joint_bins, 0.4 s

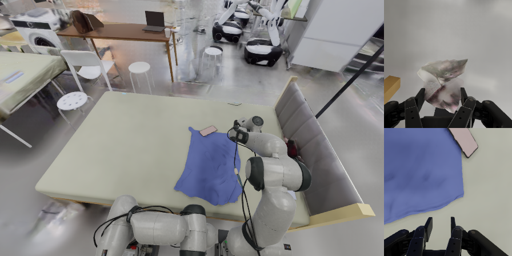R joints 0 23 -4 -113 9 158 -96, 709 -340 677, 37 2 -93, 92 -9 37, 35. L joints -88 75 0 -120 -10 180 -2, 24 -21 185, -1 25 -97, -97 -24 -5, 66. Camera -57 -1 1655, 63 4 -77, 10 -99 3

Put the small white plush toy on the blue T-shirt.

128 128 128 128 128 128 128 100 140 72 125 74 127 139 133 77
